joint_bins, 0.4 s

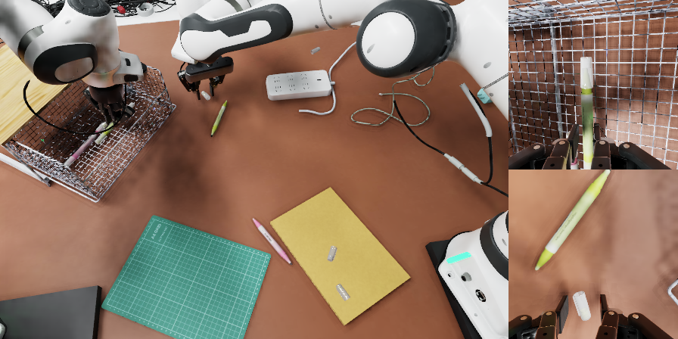R joints 28 69 27 -51 -25 120 -145, 586 15 20, -1 8 -100, -26 96 8, 40. L joints -40 25 6 -121 22 139 -18, 492 264 51, 9 27 -96, -53 -80 -27, 20. Camera -133 -55 716, 53 -5 -85, -13 -99 -3

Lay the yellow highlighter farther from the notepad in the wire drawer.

128 129 128 129 127 127 128 114 128 128 128 128 128 128 128 61
